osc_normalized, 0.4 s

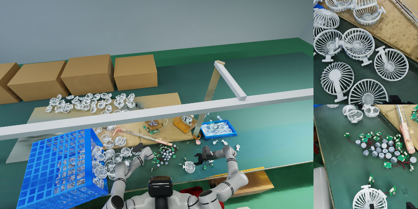R 353 -316 147, 16 55 -82, 96 -28 0, 61. L 434 162 88, 33 29 -90, 65 -76 0, 0. Camera -86 5 1393, 66 -1 -75, -4 -100 -3

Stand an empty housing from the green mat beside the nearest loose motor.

[0.005, 0.001, 0.003, -0.005, 0.000, -0.001, -1.00, 0.029, 0.029, -0.156, -0.013, -0.004, -0.011, 0.10]
